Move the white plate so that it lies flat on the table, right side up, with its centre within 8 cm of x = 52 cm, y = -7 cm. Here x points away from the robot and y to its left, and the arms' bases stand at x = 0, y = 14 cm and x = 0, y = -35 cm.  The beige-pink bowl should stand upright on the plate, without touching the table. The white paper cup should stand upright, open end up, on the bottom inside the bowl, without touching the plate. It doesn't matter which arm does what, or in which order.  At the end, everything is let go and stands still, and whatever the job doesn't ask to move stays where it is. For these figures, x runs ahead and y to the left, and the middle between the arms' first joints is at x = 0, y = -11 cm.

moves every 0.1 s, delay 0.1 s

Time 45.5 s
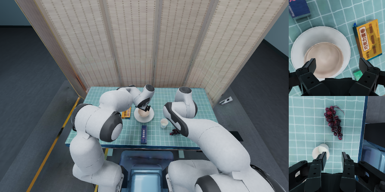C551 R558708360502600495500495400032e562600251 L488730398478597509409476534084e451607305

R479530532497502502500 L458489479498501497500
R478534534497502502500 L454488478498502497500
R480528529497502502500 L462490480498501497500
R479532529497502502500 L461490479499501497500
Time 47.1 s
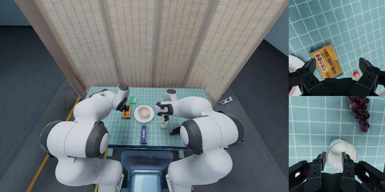C551 R548738378500599488499488401032e560602293 L445722391477597508409476534084e441600286

R496501507 L487496485499501497500
R497503504 L489496486499501497500
R499504502 L490497486499502496500
R500504501 L490497486499502496500
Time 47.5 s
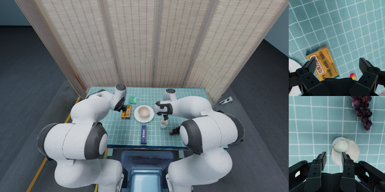C551 R546738380500599489498489401032e560602294 L441721390477597508409476534084e440599285

R501502501 L490496486500501496500
L492497486500501497500
R502499500 L496497487500501497500
R502498500 L498498487500502497500
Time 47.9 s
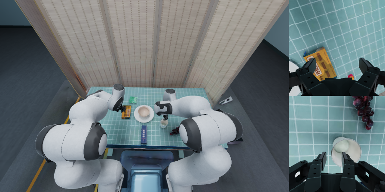C551 R546739380500599489498489401032e560602295 L439720390477597508409476534084e440599284

R502498499 L499498488499502497500
R502498499 L499498488499502497500
R502498499 L499498488499501497500
R501498499 L499498489
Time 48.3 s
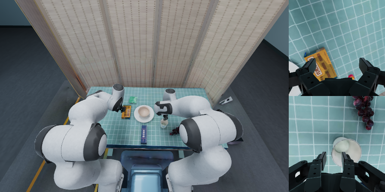C551 R546739380500599489499489401032e560602295 L439720389479597507409477535084e440599283

R501498499 L499498492
R501498499 L500499496
R501498499
R501498499 L501501501
